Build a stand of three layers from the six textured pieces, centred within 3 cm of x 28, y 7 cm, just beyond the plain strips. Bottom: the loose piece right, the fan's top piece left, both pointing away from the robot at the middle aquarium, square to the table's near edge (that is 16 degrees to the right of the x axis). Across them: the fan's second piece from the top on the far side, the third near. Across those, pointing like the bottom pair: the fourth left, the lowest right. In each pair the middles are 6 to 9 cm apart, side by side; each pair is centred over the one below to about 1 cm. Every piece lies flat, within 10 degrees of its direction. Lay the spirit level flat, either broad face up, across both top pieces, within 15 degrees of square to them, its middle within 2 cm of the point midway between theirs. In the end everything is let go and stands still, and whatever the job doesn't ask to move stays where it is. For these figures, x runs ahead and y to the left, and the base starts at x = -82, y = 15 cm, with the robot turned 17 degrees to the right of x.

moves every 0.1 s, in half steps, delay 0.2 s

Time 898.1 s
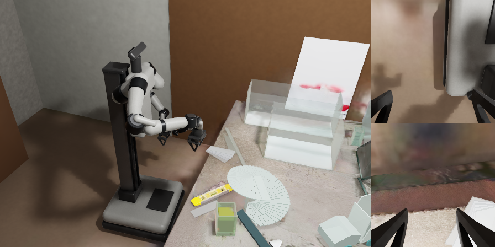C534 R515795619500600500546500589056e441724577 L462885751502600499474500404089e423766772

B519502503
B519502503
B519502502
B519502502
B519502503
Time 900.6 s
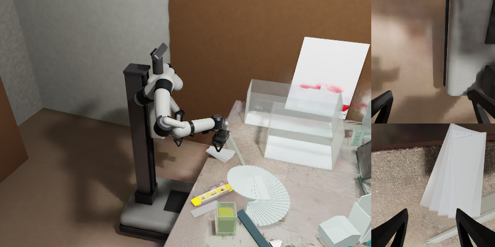C534 R548795617500600500543500590056e475724572 L490885747502600499477500403089e451766766

B519502503
B519503503
B519503503
B519503502
B519502502
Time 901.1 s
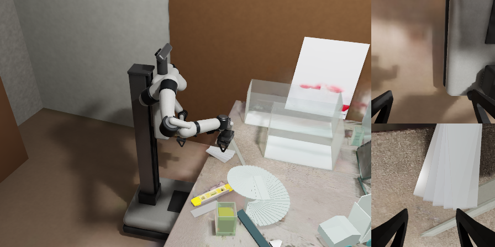C534 R554795616500600500543500590056e481724571 L496885746502600499477500403089e456766766

B519502502
B519502503
B519502503
B519502503
B519502502
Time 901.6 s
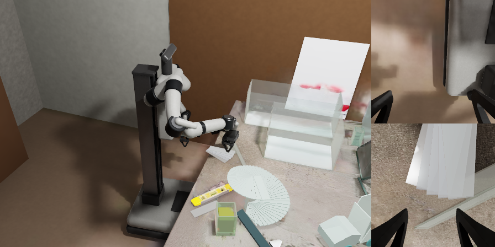C534 R561795616500600500542500591056e488724571 L501885746502600499478500402089e462766765

B518502502
B518502503
B518502503
B519502503
B514502502
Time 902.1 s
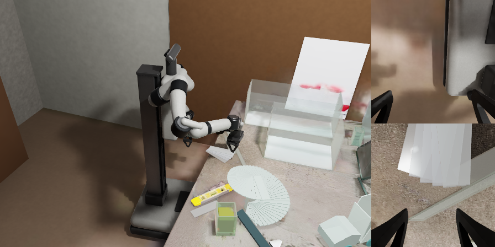C534 R567795616500600500542500591056e494724570 L507885745502600499479500402089e467766764

B509501501
hold
hold
hold
hold
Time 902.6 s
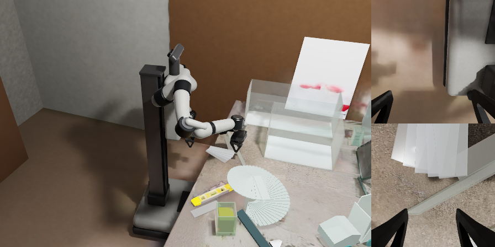C534 R570795616500600500541500591056e497723569 L510885745502600499479500402089e470766763

R489500488498502500500
R478502472498506500500
R463506453498510500500
R455508440498514500500
R452510439498516502500
R452510439498516502500
R450510439498514502500
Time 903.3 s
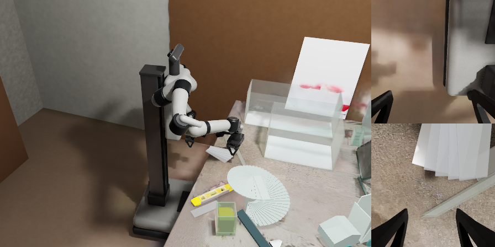C534 R563795606501600499548500588056e490717567 L510885745502600499479500402089e470766763

R448510437498514502500
R462508457498510500500
R462508457498510500500
R459508451498512502500
R450510437497516503500
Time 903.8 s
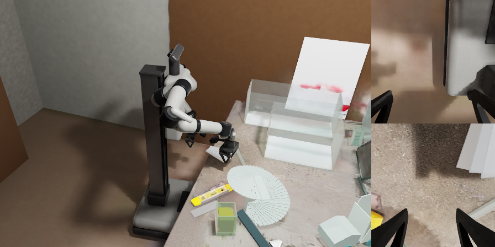C534 R554796594501600499556500583056e480707567 L510885745502600499479500402089e470766763

R464508457498510502500
R464508455498510502500
R461508449500512500500
R449510433498514502500
R461508451498510502500
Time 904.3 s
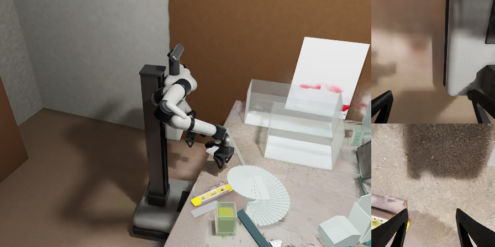C534 R547798583501600498563500578056e475701568 L510885745502600499479500402089e470766763

R464506456498510502500
R458508448498512502500
R449512435498514502500
R461508453498510502500
R465506458499512504500
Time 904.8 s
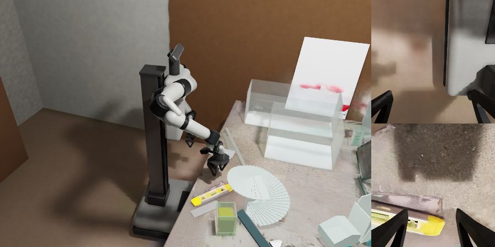C534 R539799570502600497571501571056e471695570 L510885745502600499479500402089e470766763

R461508451500516502500
R461510451500518502500
R467506462498526502500
R478504474498536500500
R478504472498540502500
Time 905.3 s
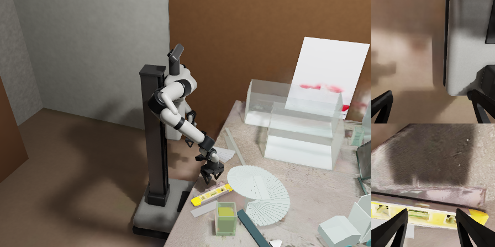C534 R530801556500600496581502559056e469692572 L510885745502600499479500402089e470766763

R475502467497542503500
R478502464496542501500
R475504469497542503500
R478502466497542503500
R479500468498540500500
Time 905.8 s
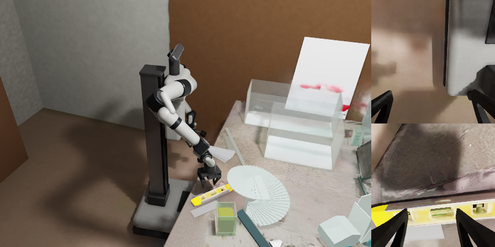C534 R526802551499600495595503531056e467690572 L510885745502600499479500402089e470766763

R478500466496540501500
R478500466497542503500
R479502468497542503500
R479502468496540501500
R479502470498540500500
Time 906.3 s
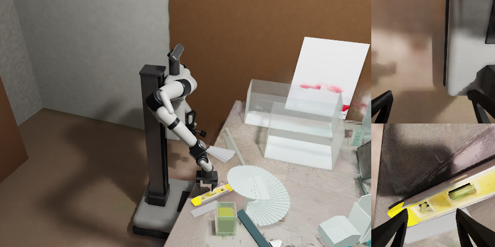C534 R522803543497600493600503496056e467690573 L510885745502600499479500402089e470766763

R481502469498542502500
R481502467498542502500
R482504473498540500500
R482504473498540500500
R484504471498540500500
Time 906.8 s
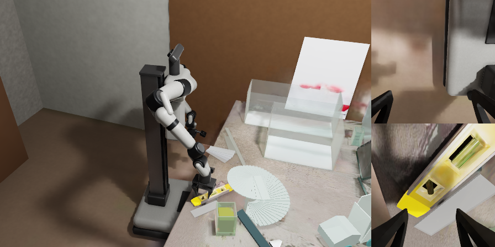C534 R518803533494599492591502458056e467691573 L510885745502600499479500402089e470766763

R486502470498540500500
R488502470498542500500
R490502471498538500500
R495500475498532500500
R497500484500526500500
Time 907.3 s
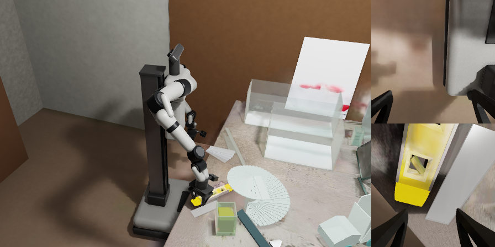C534 R514804526491599492573501431056e468693572 L510885745502600499479500402089e470766763

R496500489500522500500
R496500489500520500500
R497498486500518500500
R497498486500518500500
R498500488500516500500
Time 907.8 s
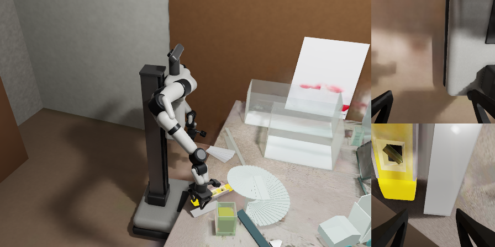C534 R513804521490599493556500417056e470695570 L510885745502600500479500402089e470766763

R496502493500514500500
R499500496500508500500
hold
hold
hold
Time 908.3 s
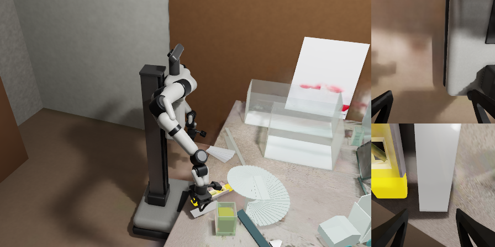C534 R513804520489599493549499413056e470696570 L510885745502600500479500402089e470766763

hold
hold
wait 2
R496504499502502500500
R493508495
R493506495502502502500
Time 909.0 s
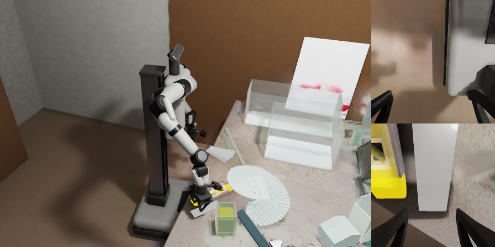C534 R513804519490599493548499412056e471696570 L510885745502600500479500402089e470766763

R496508499
R495508497502502500500
R493508497
R496510499
R498514500
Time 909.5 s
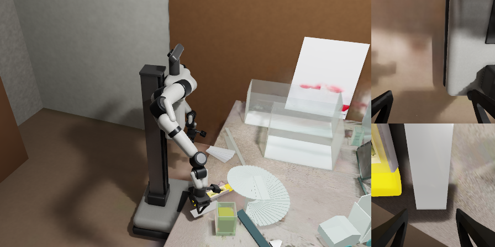C534 R510806517488599494545500411056e471698569 L510885745502600500479500402089e470766763

R498512500
R500510502
R502510502
R502514502
R502516502
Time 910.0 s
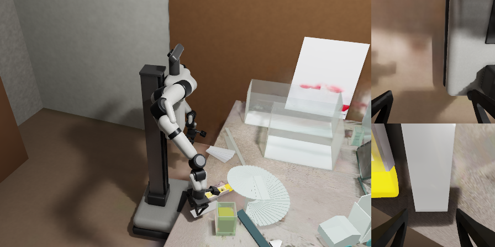C534 R509808517488599494545500411056e472699569 L510885745502600500479500402089e470766763

R503514503
R503512503
R502510502
R502510502
R504508501
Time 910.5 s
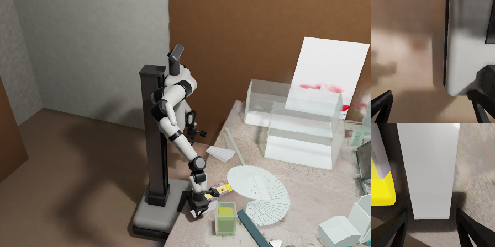C534 R509812517488599494545501411056e473701568 L510885745502600500479500402089e470766763

R500500500500500500500
R500500500
hold
hold
R500500502500500500460
R500502502500500500460
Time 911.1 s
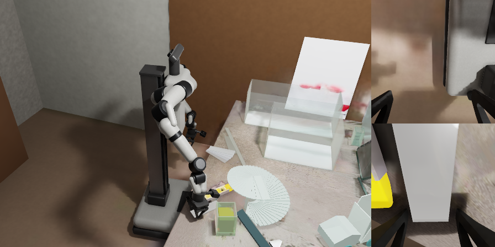C534 R509812516488599494545500411055e473702568 L510885745502600500479500402089e470766763

R500502502500500500460
R500502502500500500460
R500502502500500500460
hold
R500494502
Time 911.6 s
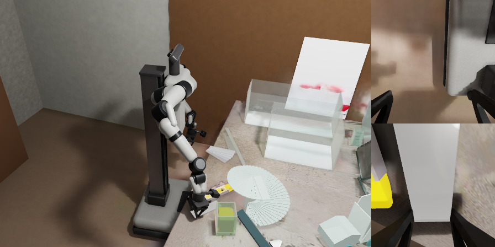C534 R509812516488599494545500411042e473701568 L510885745502600500479500402089e470766763

R500488502
R498470500
R498454500
R499446496
R494448493
R496470499
R496484499
R494494501
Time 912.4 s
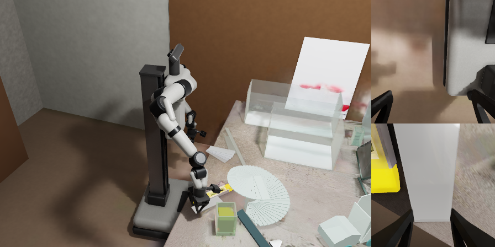C534 R510804516489599494545500411042e471697570 L510885745502600500479500402089e470766763

R494494501
R494494501
R494494501
R494494499
R496492499
R498494498
R498496500
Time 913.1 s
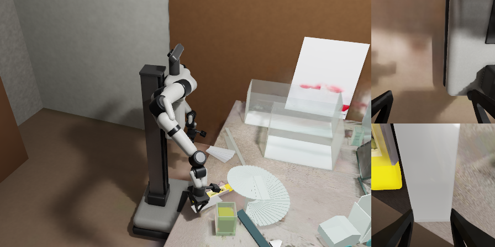C534 R510804517488599494545500411042e470696570 L510885745502600500479500402089e470766763

hold
hold
R500496498
R500496498
hold
R500496498
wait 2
R503498505500494500490
R504498511500488500490
R508498521500474500490
R516498529500466498490
R519498533500462498490
